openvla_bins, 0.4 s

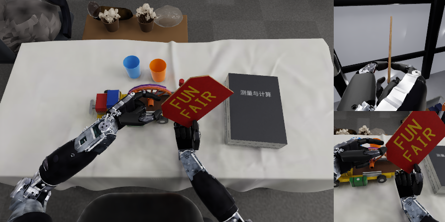R 79 24 635, -3 -65 -76, -7 -75 65, 4, tips 28 29 140, 16 55 138, 2 26 75, -14 30 76, -32 34 79. L -23 -15 587, 98 -17 -7, -8 -75 65, 36, tips -16 19 141, -5 78 137, 6 33 70, 22 35 69, 39 39 69. Camera 772, 0 -42 -91

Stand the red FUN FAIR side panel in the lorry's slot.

124 127 128 131 126 130 0 128 128 128 128 128 128 128 128 128 128 128 128 128 128 128 128 128 128 128 128 128 80 128 128 128 128 128 128 128 128 128 128 128 128 128 128 128
